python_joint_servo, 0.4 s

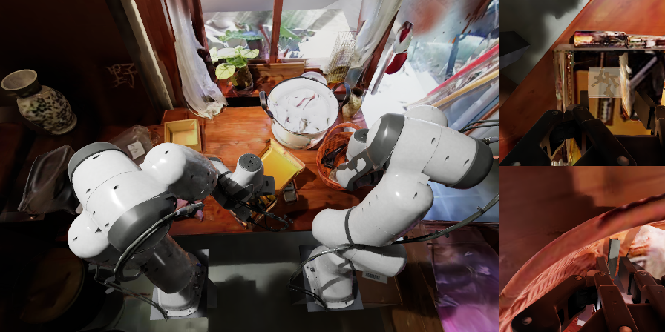R joints -32 6 4 -159 -45 167 26, 347 -446 35, 1 -18 -98, 20 96 -18, 20. L joints -45 -7 -6 -165 -1 157 -3, 227 10 81, 0 1 -100, 74 67 1, 54. Camera -181 28 1105, 50 -2 -87, -5 -100 0
right.servo_j([-0.564, 0.104, 0.076, -2.775, -0.783, 2.916, 0.446])
right.gripper.move(0.020)
left.servo_j([-0.780, -0.128, -0.100, -2.872, -0.013, 2.737, -0.050])
left.gripper.move(0.054)

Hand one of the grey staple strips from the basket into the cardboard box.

right.servo_j([-0.564, 0.097, 0.076, -2.779, -0.785, 2.917, 0.450])
left.servo_j([-0.800, -0.381, -0.085, -2.859, -0.049, 2.476, -0.022])
